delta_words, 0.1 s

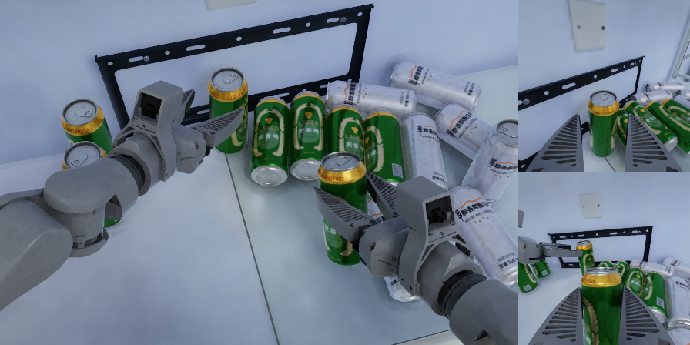R 120 663 442, -39 41 82, 92 8 40, 69. L -72 676 607, 39 40 83, 90 0 -43, 80. Camera 826, 0 82 58, 100 0 0

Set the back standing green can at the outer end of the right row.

R right 0 tipaway 0 close 40 L right 0 tipaway 0 open 12
